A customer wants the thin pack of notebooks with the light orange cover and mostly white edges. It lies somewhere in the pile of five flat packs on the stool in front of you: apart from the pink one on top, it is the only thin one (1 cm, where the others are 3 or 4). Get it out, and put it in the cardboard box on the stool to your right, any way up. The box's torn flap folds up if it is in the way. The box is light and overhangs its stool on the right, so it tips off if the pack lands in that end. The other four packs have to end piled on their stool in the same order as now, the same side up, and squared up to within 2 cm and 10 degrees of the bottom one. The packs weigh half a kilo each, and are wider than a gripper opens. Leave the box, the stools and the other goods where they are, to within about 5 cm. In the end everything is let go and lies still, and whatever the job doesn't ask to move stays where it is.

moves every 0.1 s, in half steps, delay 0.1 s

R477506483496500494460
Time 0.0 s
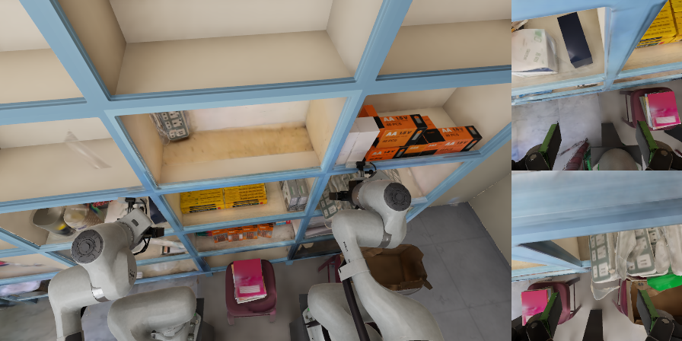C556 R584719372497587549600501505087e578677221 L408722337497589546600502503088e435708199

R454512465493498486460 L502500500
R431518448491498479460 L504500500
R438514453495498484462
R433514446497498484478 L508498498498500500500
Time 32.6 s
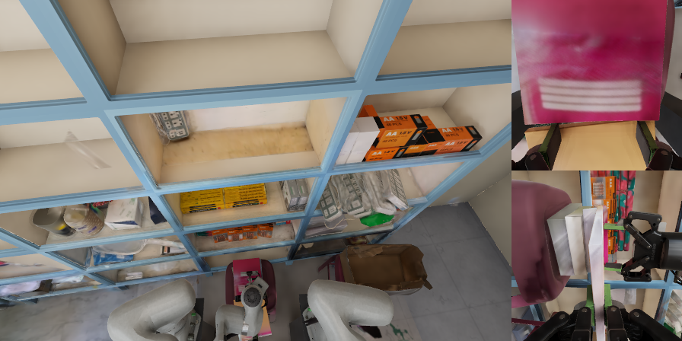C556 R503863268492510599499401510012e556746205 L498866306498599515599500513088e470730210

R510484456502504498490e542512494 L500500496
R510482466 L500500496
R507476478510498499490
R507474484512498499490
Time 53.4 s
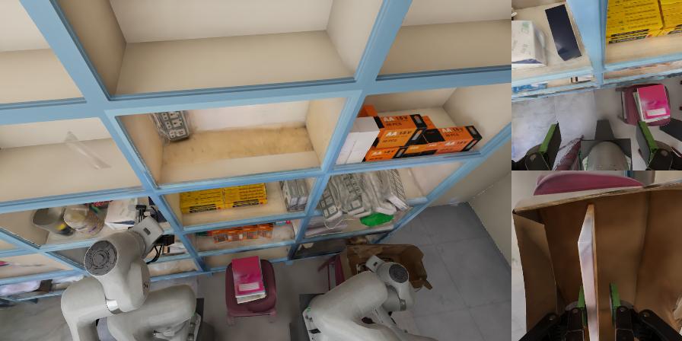C556 R653852330514597520499480598027e627728220 L417721331497589545600501503088e443719198

R501508486
R501504490
R500500492
R500500492
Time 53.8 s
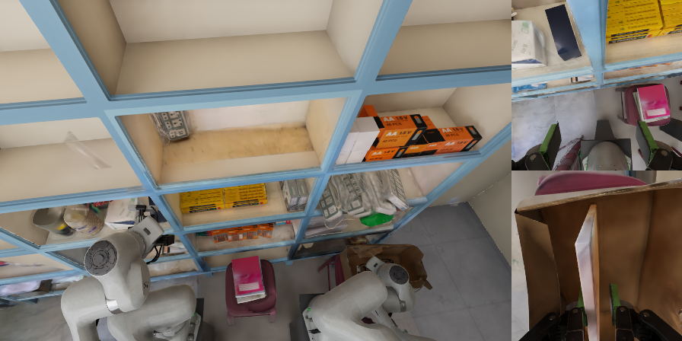C556 R653853330513597520499480598027e627728220 L417721331497589545600501503088e443719198

R500500492
R501490486
R501480480
R501470474
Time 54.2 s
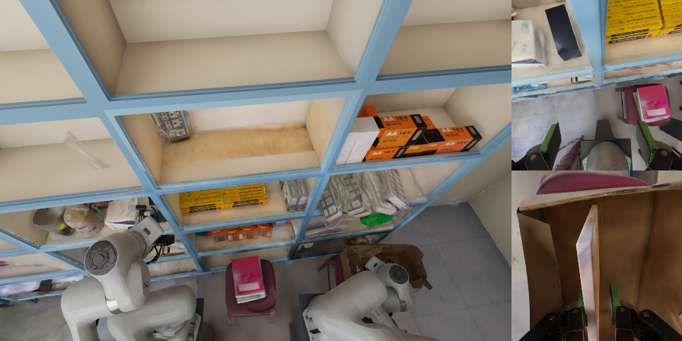C556 R653853329514597519498481598027e628726220 L417721331497589545600501503088e443719198

R500460472
R495438476
R491418479
R487388487
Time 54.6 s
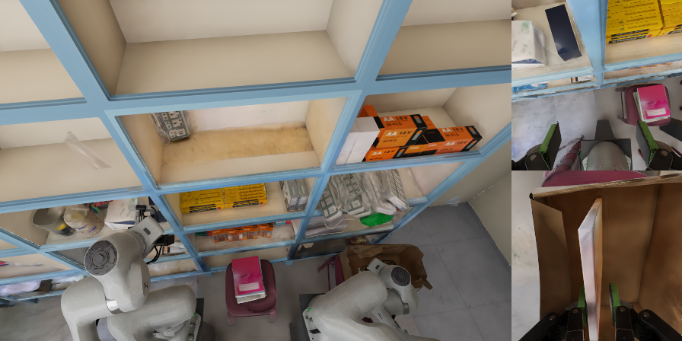C556 R655850327515597519497481598027e627722221 L417721331497589545600501503088e443719198

R483368489e446380491
R479356489e438368497
R477356485496498504500
R475396479494496504500
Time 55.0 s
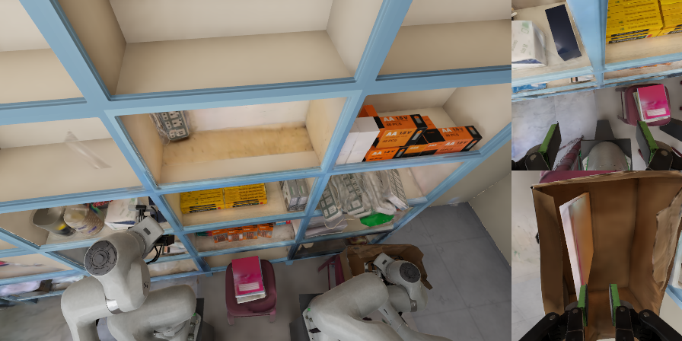C556 R656831329515597521499479598027e623708221 L417721331497589545600501503088e443719198

R475438475494496504500
R475474475496498504500
R481488483
R485490489
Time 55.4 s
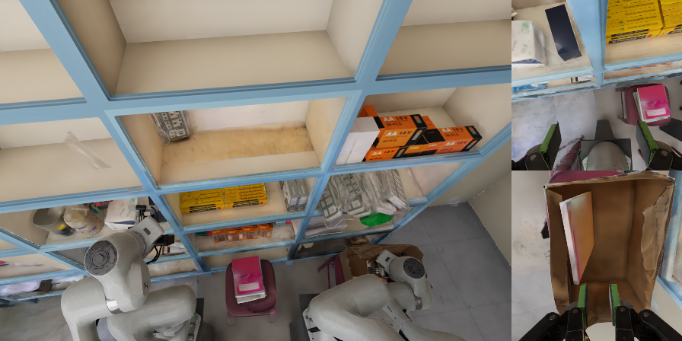C556 R655825327516597518498482598027e619697222 L417721331497589545600501503088e443719198

R486490493502500506500
R488490493
R494490496
R498494500
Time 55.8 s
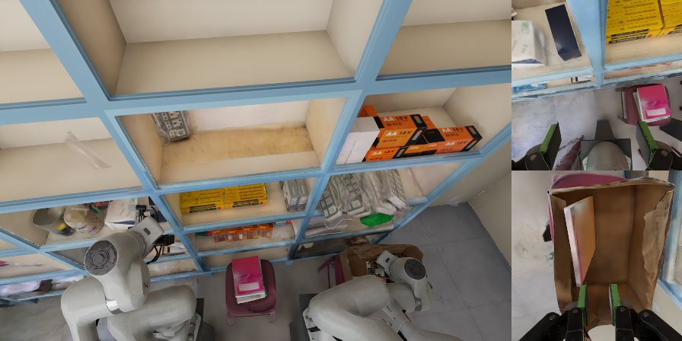C556 R654824326514597518498482598027e618697221 L417721331497589545600501503088e443719198

hold
R500500506
R502502506
R502502506
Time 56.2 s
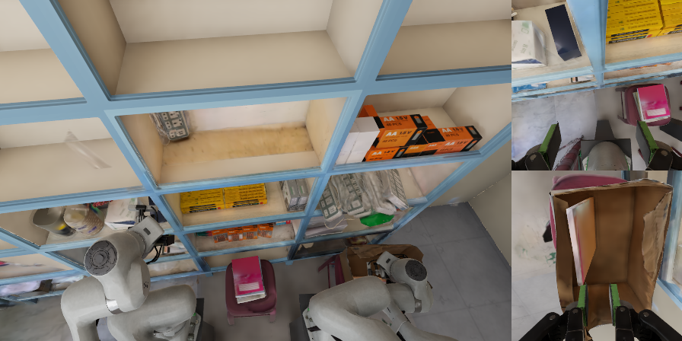C556 R653823326514597519498481598027e616697220 L417721331497589545600501503088e443719198

R502504504
R502504504
R502504506
R502502506
R502502506
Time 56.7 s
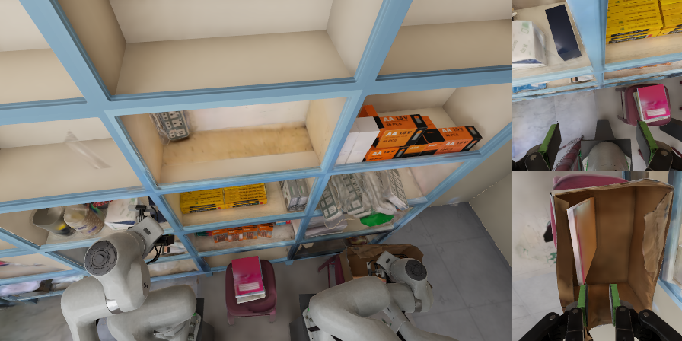C556 R653823326514597518498482598027e616697220 L417721331497589545600501503088e443719198

R502502504
R504502502
R504502500
R504502500
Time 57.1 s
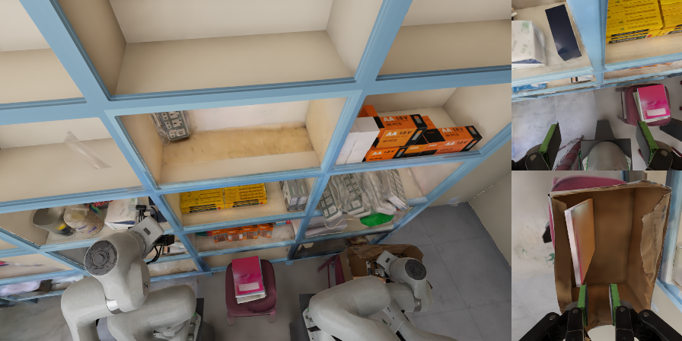C556 R653823326513597519498481598027e616698220 L417721331497589545600501503088e443719198

R504502498
R504502498
hold
hold
hold
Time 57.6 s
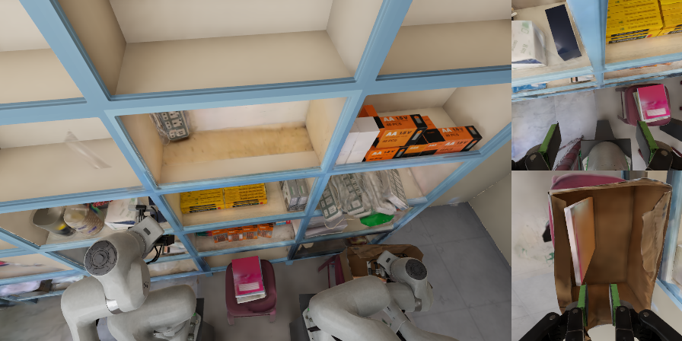C556 R654823326514597519498482598027e617698220 L417721331497589545600501503088e443719198

hold
hold
hold
hold
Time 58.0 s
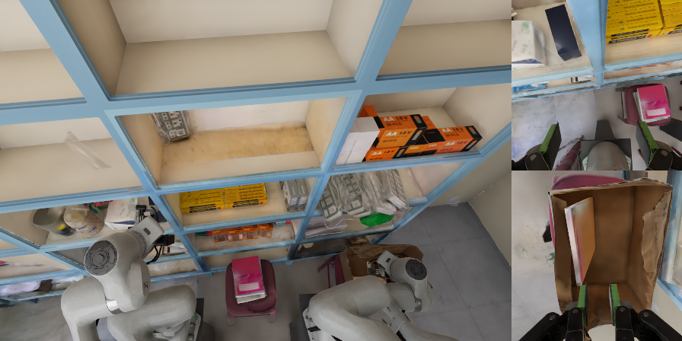C556 R653823326514597518498482598027e617698220 L417721331497589545600501503088e443719198

hold
hold
hold
hold
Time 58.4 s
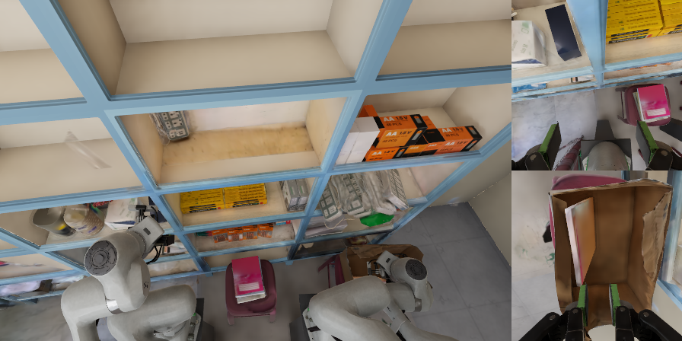C556 R653823326513597518498482598027e617698220 L417721331497589545600501503088e443719198

hold
hold
hold
hold
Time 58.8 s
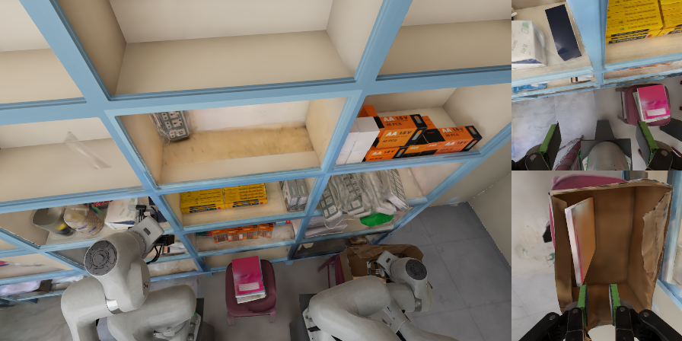C556 R653823326513597518498482598027e617698220 L417721331497589545600501503088e443719198

done
